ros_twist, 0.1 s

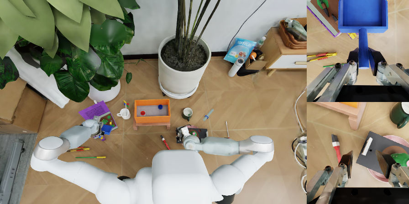R 348 -131 211, 41 12 -91, 31 -95 1, 44. L 376 476 206, 7 6 -100, -25 -97 -8, 17. Camera 44 59 1506, 41 0 -91, -5 -100 -2

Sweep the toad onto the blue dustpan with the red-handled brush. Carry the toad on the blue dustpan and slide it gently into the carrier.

right_twist: {linear: {x: 0.018, y: -0.084, z: 0.026}, angular: {x: 0.00, y: 0.03, z: -0.15}}
right_gripper: {position: 0.044}
left_twist: {linear: {x: -0.003, y: -0.079, z: -0.029}, angular: {x: -0.02, y: -0.36, z: 0.30}}
left_gripper: {position: 0.000}
